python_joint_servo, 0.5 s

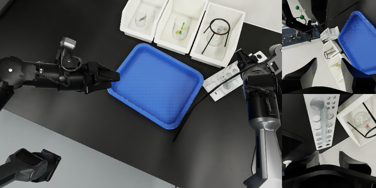R joints 14 116 -104 -25 47 66, 537 -247 192, 68 -16 -72, 53 78 32, 41. L joints -3 72 -63 -57 58 -10, 294 130 295, 52 -71 -46, -15 46 -87, 52. Camera 125 -30 766, 32 14 -94, 37 -93 -1
right.servo_j([0.249, 2.029, -1.817, -0.442, 0.828, 1.149])
right.gripper.move(0.041)
left.servo_j([-0.056, 1.261, -1.100, -1.000, 1.019, -0.181])
left.gripper.move(0.052)

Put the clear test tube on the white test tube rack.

finish()
